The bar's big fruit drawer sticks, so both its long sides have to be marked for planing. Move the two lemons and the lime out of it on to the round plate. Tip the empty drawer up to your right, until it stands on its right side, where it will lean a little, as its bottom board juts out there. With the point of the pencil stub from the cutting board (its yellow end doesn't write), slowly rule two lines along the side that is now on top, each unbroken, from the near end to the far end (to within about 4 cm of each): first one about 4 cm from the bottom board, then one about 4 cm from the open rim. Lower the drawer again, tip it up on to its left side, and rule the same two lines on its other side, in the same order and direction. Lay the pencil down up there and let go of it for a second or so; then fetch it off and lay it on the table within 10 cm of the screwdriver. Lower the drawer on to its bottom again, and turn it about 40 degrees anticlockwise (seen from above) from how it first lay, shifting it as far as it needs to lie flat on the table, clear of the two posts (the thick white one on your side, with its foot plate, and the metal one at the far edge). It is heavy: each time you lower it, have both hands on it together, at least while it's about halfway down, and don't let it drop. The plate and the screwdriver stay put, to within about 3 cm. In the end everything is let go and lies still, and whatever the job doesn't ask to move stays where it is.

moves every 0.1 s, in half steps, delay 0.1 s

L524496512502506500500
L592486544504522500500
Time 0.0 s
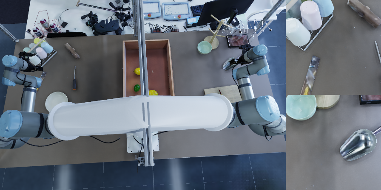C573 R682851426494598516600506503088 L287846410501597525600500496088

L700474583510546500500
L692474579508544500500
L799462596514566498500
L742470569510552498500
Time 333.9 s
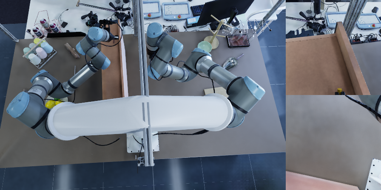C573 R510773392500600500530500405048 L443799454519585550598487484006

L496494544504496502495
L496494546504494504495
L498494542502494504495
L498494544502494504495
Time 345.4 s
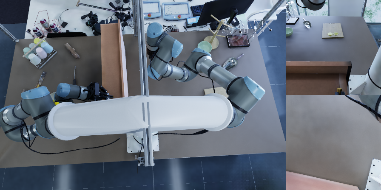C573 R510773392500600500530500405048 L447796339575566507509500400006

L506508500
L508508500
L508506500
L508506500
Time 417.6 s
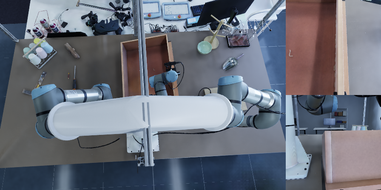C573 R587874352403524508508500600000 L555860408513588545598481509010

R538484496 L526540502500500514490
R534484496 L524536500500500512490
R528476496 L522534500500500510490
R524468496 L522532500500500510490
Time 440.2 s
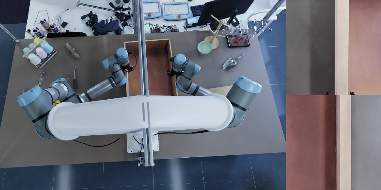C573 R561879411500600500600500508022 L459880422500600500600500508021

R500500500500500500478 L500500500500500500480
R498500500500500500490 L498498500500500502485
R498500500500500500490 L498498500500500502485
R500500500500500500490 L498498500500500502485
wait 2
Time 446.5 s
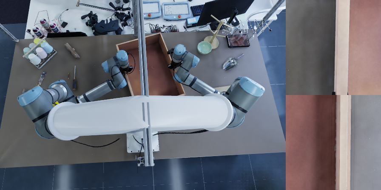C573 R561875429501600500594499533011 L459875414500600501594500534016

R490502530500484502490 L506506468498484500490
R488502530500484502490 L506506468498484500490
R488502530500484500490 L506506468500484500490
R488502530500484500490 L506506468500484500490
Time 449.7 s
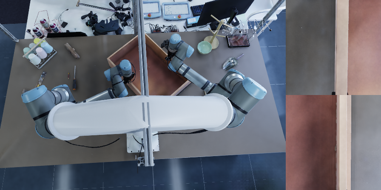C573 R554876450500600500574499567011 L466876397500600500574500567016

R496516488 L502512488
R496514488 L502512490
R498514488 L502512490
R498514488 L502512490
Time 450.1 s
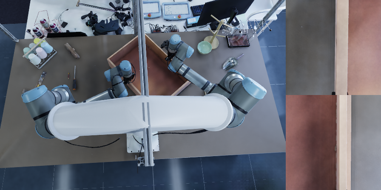C573 R554877450500600500574500567011 L466877396500600500574500567016

R498514488 L500512488
R498514490 L500510490
R498512490 L500512490
R498512490 L500510490
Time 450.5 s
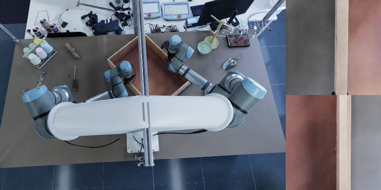C573 R554878449500600500574500567011 L466878396500600500574500567016

R498512490 L500512488
R498512490 L500512488
R498512490 L500512488
R498514490 L500512488
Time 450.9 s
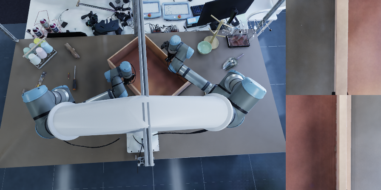C573 R554878449500600500574500567011 L466879395500600500574500567016

R498514490 L500512490
R498512490 L498510490
R500510492 L498510492
R500510492 L498508492
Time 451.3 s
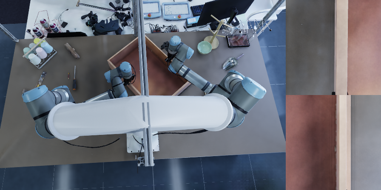C573 R554879449500600500574500567011 L466879395500600500574500567016

R500508492498500500540 L498508492498500500540
R500508492498500500540 L498508492498500500540
R500508492498500500540 L500508492498500500540
R500508492498500500540 L500508492498500500540
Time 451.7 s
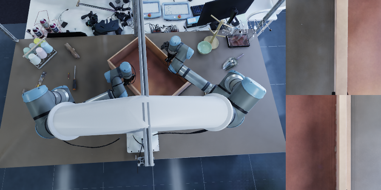C573 R554879448500600500574500567015 L466879395501600500574499567021

R504512494498502498540 L494508494500500502535
R504512494498502498525 L494510494500500502521
R504510496498502498510 L494510494500500502507
R504508496500500498510 L494508494
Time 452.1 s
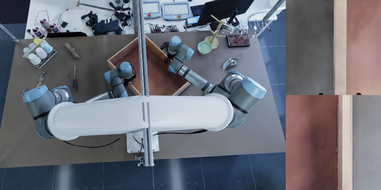C573 R553879448500600500574500567054 L467879394501600500574499567058

R504504498 L496506496
hold
hold
hold
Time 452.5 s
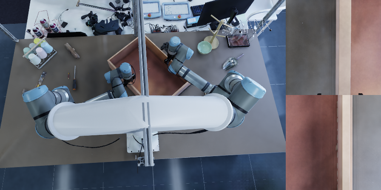C573 R554880447501600500574500567060 L466880394500600500574500567061

R498496502 L502496502
L502496502
L502496502
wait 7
R500488500 L500490500
R502478500 L500478500
R502466500 L500466500
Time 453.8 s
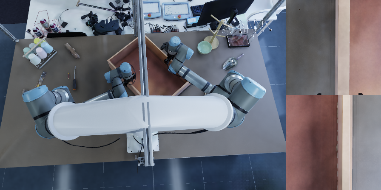C573 R554879448500600500574500567060 L466879394500600500574500567061

R500466498 L500466500
R500462498 L500462500
R500458498 L500458500
R500456498 L498456500
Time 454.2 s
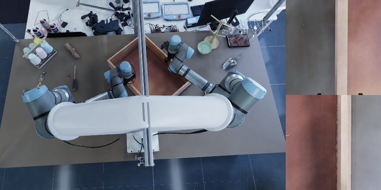C573 R554876448500600500574500567060 L466876394500600500574500567061

R500452500 L498452498
R500450500 L500452498
R500450500 L500450498
R500456498 L500456500
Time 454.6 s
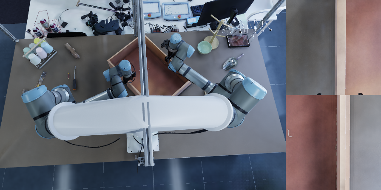C573 R554870448500600500574500567060 L466870394500600500574500567061

R500456498 L500456500
R500456498 L500456500
R500454498 L500454500
R500458498 L500460500
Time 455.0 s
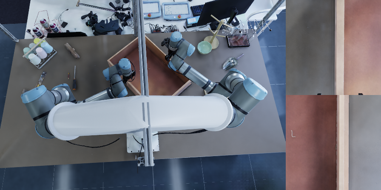C573 R554865448500600500574500567060 L466864394500600500574500567061

R502470498 L500470500
R502480498 L500482500
R502490500 L500490500
R500494500 L500496500
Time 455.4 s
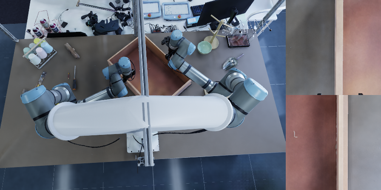C573 R554861448500600500574500567060 L466860394500600500574500567061

hold
hold
hold
hold
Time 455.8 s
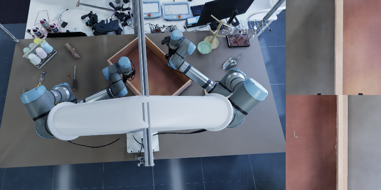C573 R554860448500600500574500567060 L466860394500600500574500567061

hold
hold
hold
hold
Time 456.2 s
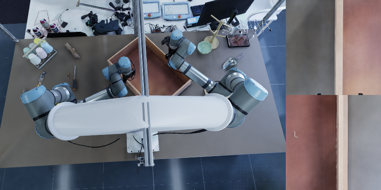C573 R554860448500600500574500567060 L466860394500600500574500567061

hold
hold
hold
hold
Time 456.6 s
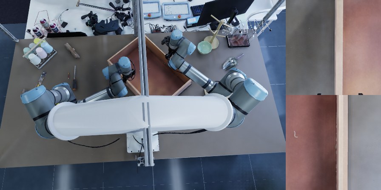C573 R554860448500600500574500567060 L466860394500600500574500567061

hold
hold
hold
hold
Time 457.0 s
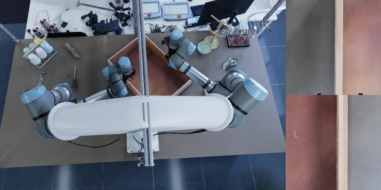C573 R554860448500600500574500567060 L466860394500600500574500567061

done
